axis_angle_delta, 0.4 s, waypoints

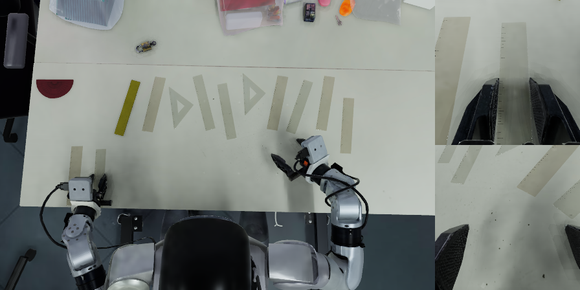R 232 -202 46, 60 52 -61, 46 -85 -27, 84. L 169 298 10, 78 -3 -63, -3 -100 0, 27. Camera 135 -2 857, 14 -2 -99, -2 -100 2

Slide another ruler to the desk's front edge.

right position: 0.0 0.0 0.0
left position: -0.4 0.1 -0.3; rotation: -0.33 0.86 0.39 1.6; gripper: 2.3
